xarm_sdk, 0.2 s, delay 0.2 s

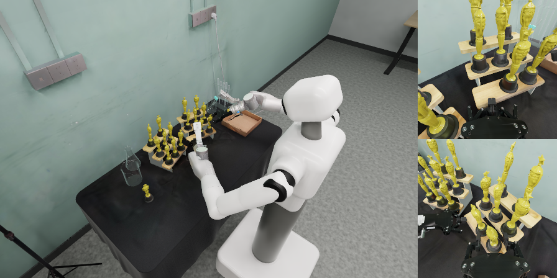R 585 -175 168, 69 50 -52, 58 -81 -2, 48. L 613 -38 76, 72 -57 -40, -63 -78 -1, 0. Camera -118 752 1115, 45 -57 -69, -78 -62 0
right.set_servo_cartesian([585.2, -175.4, 167.5, -178.3, -58.9, 34.0])
right.set_gripper_position(581)
left.set_servo_cartesian([612.7, -37.9, 76.3, -179.0, -66.4, -39.8])
left.set_gripper_position(0)

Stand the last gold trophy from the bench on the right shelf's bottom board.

right.set_servo_cartesian([591.4, -233.4, 174.4, -148.9, -54.7, -0.3])
right.set_gripper_position(57)
left.set_servo_cartesian([567.6, 44.3, 131.5, -178.6, -63.7, -35.6])
left.set_gripper_position(486)
